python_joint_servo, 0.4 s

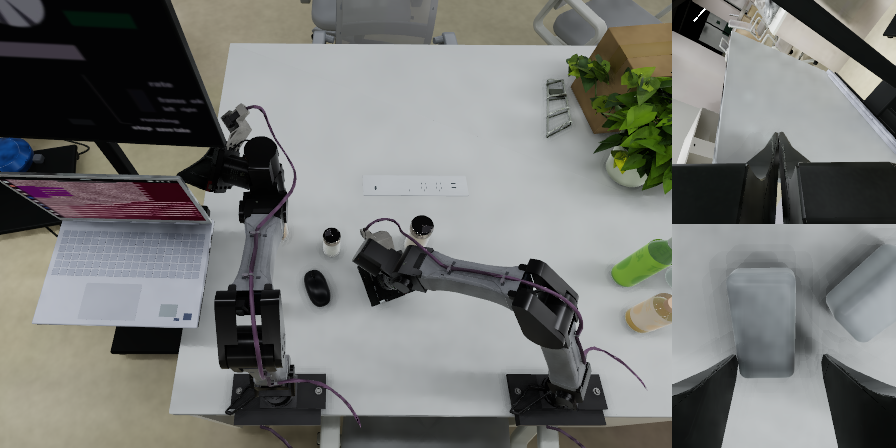R joints 60 122 89 -42 12 38, 229 62 26, 31 12 -94, 36 -93 0, 63. L joints 1 90 67 24 -71 57, 366 488 336, 31 95 1, 54 -17 -82, 0. Camera -124 193 1064, 46 -1 -89, 0 -100 1
right.servo_j([1.053, 2.138, 1.559, -0.727, 0.211, 0.660])
right.gripper.move(0.063)
left.servo_j([0.022, 1.565, 1.161, 0.426, -1.232, 0.989])
left.gripper.move(0.000)

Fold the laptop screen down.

right.servo_j([1.055, 2.031, 1.590, -0.879, 0.232, 0.698])
right.gripper.move(0.087)
left.servo_j([0.076, 1.318, 1.009, 0.115, -1.175, 0.732])
